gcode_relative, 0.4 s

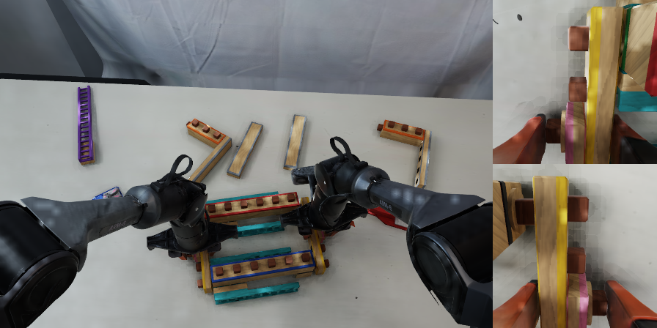R 326 -141 22, 1 0 -100, 17 -98 1, 42. L 271 101 22, 1 -1 -100, 19 -98 1, 42. Camera -7 -9 758, 55 3 -83, 5 -100 0

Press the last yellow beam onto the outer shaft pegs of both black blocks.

T1 G91 G1 X-3.4 Y13.4 Z0.8 A0.6 B0.0 C1.1 S0.0
T2 G91 G1 X6.8 Y-6.2 Z2.9 A-1.2 B-1.5 C-0.1 S0.0
